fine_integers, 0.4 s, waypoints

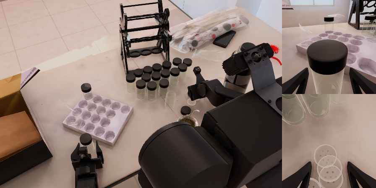R 436 -238 18, 57 -10 -82, -16 -99 0, 58. L 395 308 48, 94 -34 -9, -34 -94 0, 65. Camera -118 344 897, 58 -30 -76, -47 -88 0
43560,-23815,1829,29363,-2406,9280,5837,39507,30829,4758,21327,-3772,19462,6529

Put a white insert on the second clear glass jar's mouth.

43563,-23776,1808,29344,-2517,9268,2807,39506,30830,4755,21327,-3772,19461,6615
